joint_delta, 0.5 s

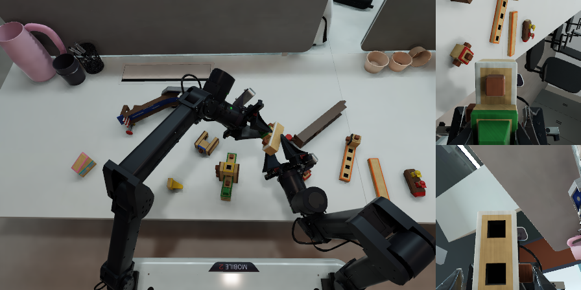R joints 34 95 18 90 14 116, 351 -123 195, 93 32 19, -1 54 -84, 57. L joints -33 127 125 -55 51 -44, 373 -91 216, -15 -84 -52, 2 -53 85, 30. Camera 2 7 865, 46 4 -89, 1 -100 -4

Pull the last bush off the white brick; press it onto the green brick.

R492513530477487501501 L500500500500500500470
